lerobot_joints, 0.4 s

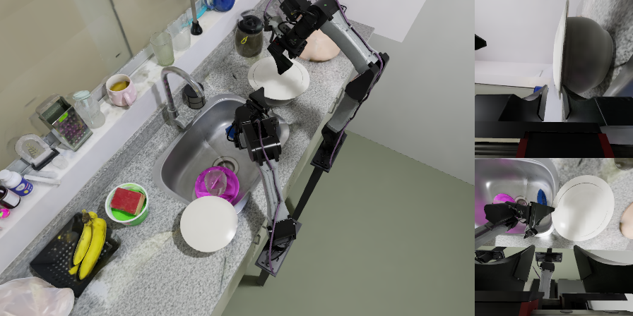R joints -11 85 110 -88 -6 -11, 272 -269 459, 46 3 -89, 3 -100 -1, 87. L joints -42 142 79 75 59 81, 342 -255 275, -21 -97 10, 0 -11 -99, 33. Camera -17 549 1223, 26 -44 -86, -86 -52 0
{"right_j1.pos": -10.7, "right_j2.pos": 85.3, "right_j3.pos": 109.8, "right_j4.pos": -87.8, "right_j5.pos": -6.3, "right_j6.pos": -10.9, "right_grip.pos": 100, "left_j1.pos": -42.3, "left_j2.pos": 142.4, "left_j3.pos": 78.8, "left_j4.pos": 75.2, "left_j5.pos": 59.3, "left_j6.pos": 81.4, "left_grip.pos": 38}

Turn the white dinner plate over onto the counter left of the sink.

{"right_j1.pos": -10.7, "right_j2.pos": 85.3, "right_j3.pos": 109.8, "right_j4.pos": -87.8, "right_j5.pos": -6.3, "right_j6.pos": -10.9, "right_grip.pos": 100, "left_j1.pos": -42.3, "left_j2.pos": 142.8, "left_j3.pos": 79.0, "left_j4.pos": 73.7, "left_j5.pos": 57.3, "left_j6.pos": 81.3, "left_grip.pos": 37}
